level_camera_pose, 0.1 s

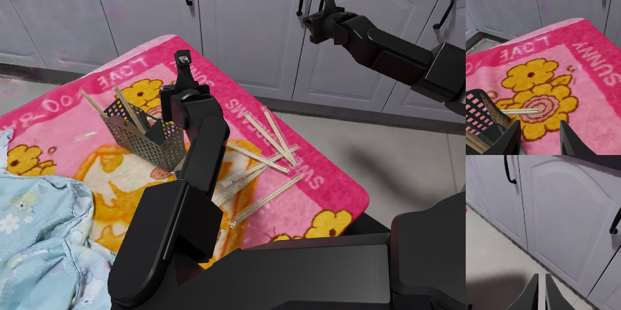R 205 586 862, -50 36 79, 84 0 54, 5. L -131 561 563, -42 43 80, 91 18 38, 29. Camera 739, 0 82 57, 100 0 0
R551646466450536579584500554005 L467640391458543580591518538029

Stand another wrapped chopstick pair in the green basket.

L467642391467551579594522525030
